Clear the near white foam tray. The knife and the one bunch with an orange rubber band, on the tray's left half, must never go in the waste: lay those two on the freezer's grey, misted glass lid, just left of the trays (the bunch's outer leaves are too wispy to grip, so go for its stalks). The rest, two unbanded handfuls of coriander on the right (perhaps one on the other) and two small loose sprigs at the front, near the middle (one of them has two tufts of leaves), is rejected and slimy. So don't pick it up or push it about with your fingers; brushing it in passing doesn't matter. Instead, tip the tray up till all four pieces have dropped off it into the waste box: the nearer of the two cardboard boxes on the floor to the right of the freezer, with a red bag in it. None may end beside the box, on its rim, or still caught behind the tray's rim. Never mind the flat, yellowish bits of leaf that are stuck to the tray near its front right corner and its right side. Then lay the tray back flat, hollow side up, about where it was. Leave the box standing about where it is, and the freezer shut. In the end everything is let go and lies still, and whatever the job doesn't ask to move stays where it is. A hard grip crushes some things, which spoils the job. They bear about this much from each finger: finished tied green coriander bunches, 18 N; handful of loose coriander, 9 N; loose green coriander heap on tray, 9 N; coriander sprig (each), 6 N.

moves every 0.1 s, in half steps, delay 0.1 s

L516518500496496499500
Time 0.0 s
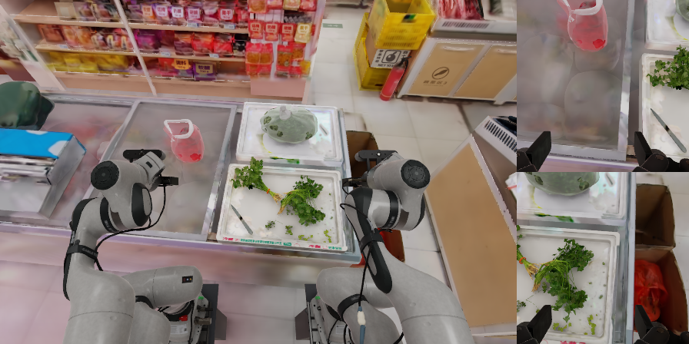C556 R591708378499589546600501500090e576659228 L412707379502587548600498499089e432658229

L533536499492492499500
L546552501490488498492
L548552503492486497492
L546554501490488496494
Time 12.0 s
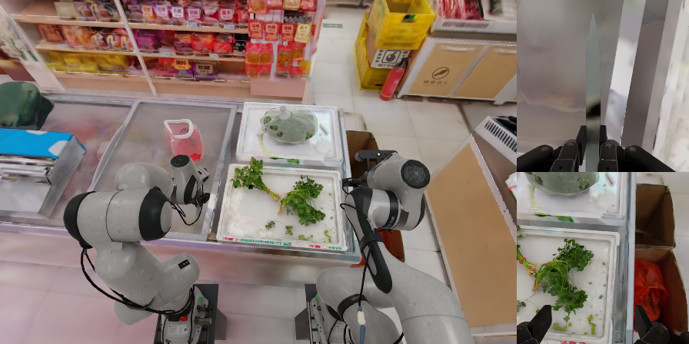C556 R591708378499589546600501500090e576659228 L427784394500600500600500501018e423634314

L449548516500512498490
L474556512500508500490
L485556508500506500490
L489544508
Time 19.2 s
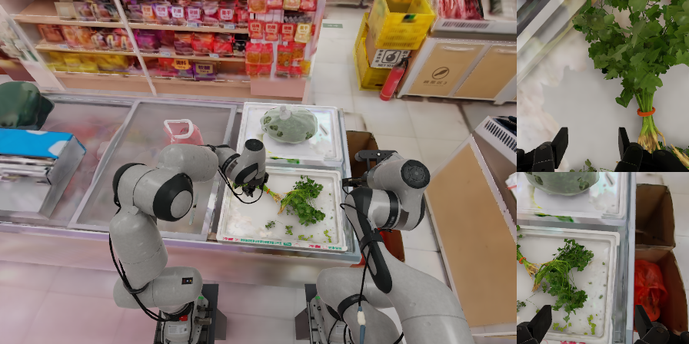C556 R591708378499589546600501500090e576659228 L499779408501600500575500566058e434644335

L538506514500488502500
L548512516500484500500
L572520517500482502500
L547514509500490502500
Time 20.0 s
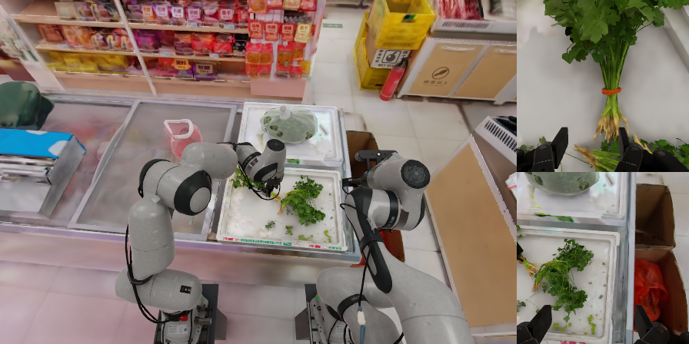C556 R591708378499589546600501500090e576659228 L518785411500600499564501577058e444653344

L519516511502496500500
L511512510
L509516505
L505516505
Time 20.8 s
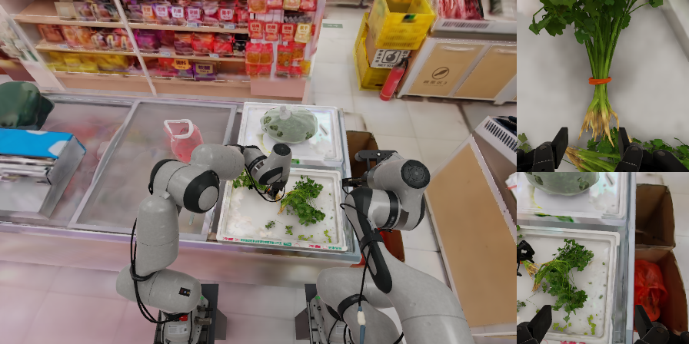C556 R591708378499589546600501500090e576659228 L523791411500600499562500578058e448658347

L501506506
L499502504
hold
hold
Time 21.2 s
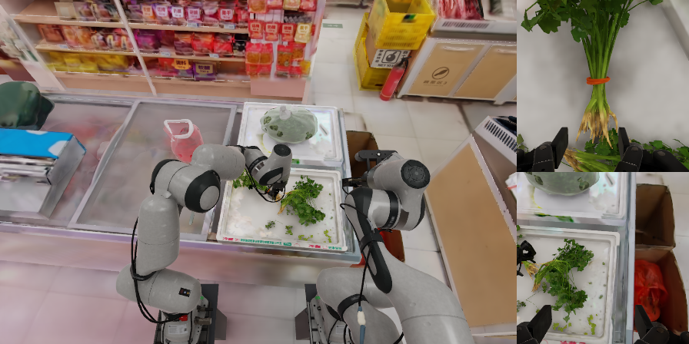C556 R591708378499589546600501500090e576659228 L524792412500600500562500578058e449659348

hold
hold
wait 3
L500486502
L500472502
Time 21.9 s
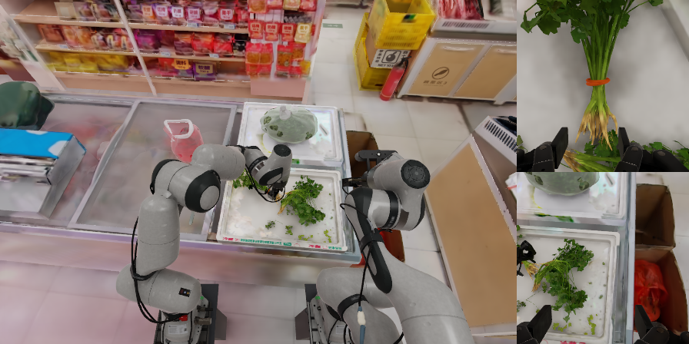C556 R591708378499589546600501500090e576659228 L524792412500600500562500578058e448659348

L496484501
L492506501500498502500
L494542499
L500552502
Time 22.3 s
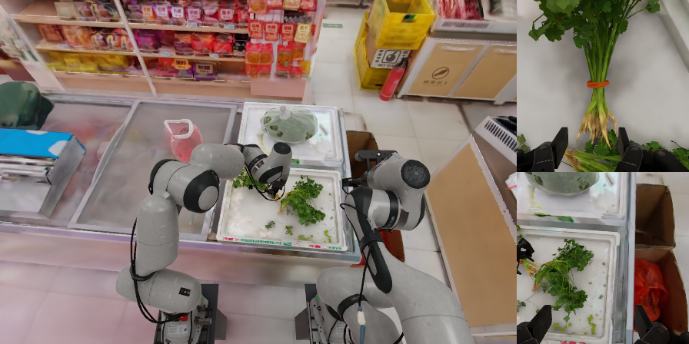C556 R591708378499589546600501500090e576659228 L523791413499600500561500579058e448659348

L504546501
L502524502
L500516502
L500516502
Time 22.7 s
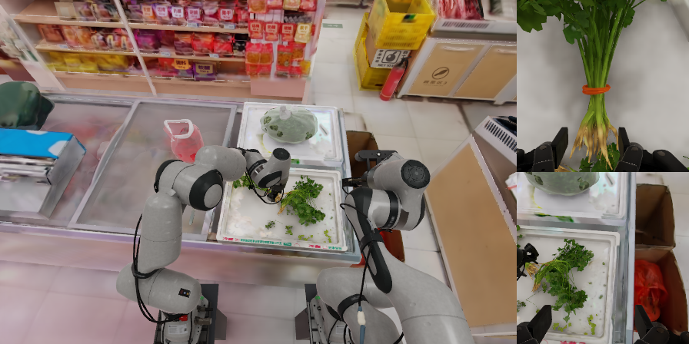C556 R591708378499589546600501500090e576659228 L523799413499600500561500579058e450663351

L500522500
L500520500
L500514502
L502510500
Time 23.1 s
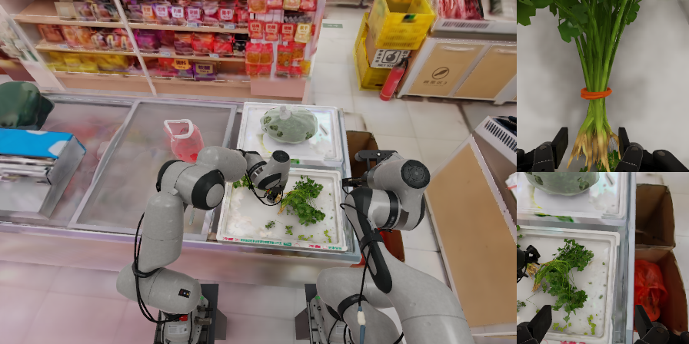C556 R591708378499589546600501500090e576659228 L522803413499600500561500579058e451665352

L502510500
L500512500
L500512502
L502506502
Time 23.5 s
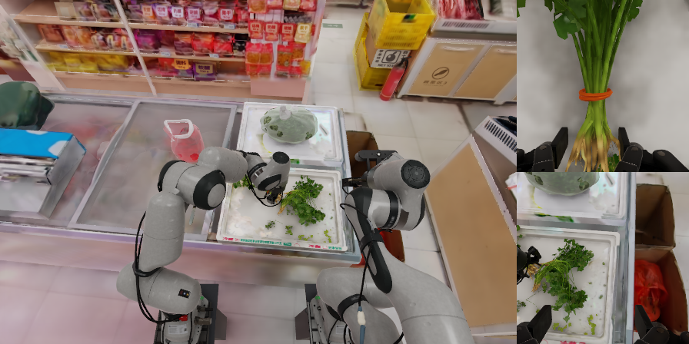C556 R591708378499589546600501500090e576659228 L522805413499600500561500579058e451666353

hold
hold
hold
hold
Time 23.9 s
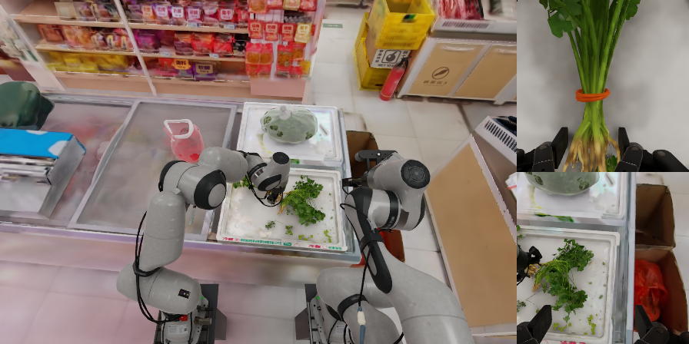C556 R591708378499589546600501500090e576659228 L523806413499600500561500579058e451667353

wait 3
L498500500498500500477
L498500498498500500477
L500500500500500498481
L502500500500500498491
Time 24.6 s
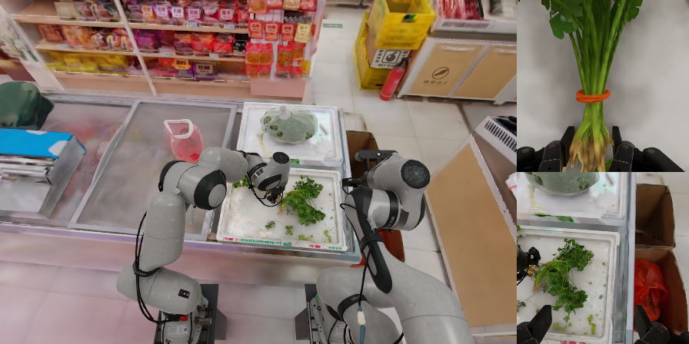C556 R591708378499589546600501500090e576659228 L522806413499600500561501579041e451667353

hold
hold
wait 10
L498484500
L498468502
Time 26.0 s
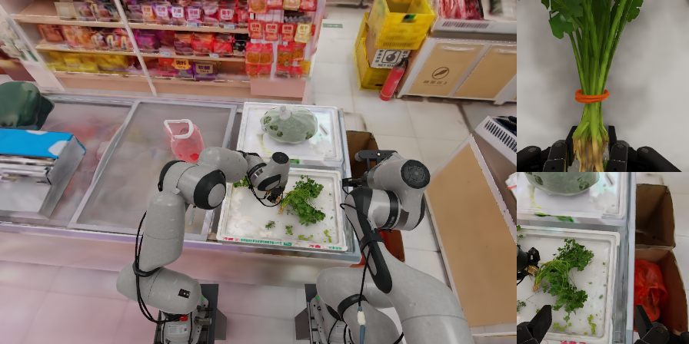C556 R591708378499589546600501500090e576659228 L523806413500600500561500579036e451666353

L493432503
L491408503
L485394504
L481394507
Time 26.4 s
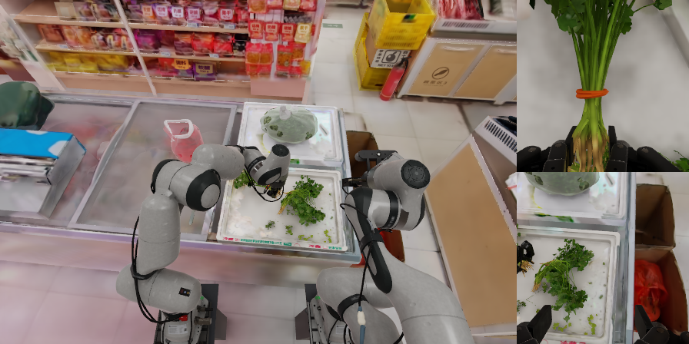C556 R591708378499589546600501500090e576659228 L522792414500600500561500579036e448659349

L474398510
L472400512
L466402513
L463402517
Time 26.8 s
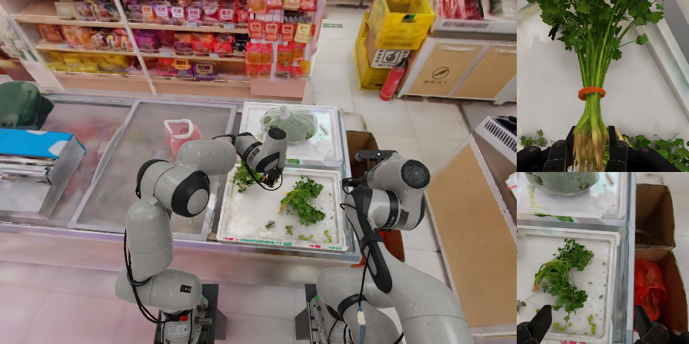C556 R591708378499589546600501500090e576659228 L517770417500600500561500579036e443650340

L458404522e488466458
L456406524e490472460
L454412523
L454418523
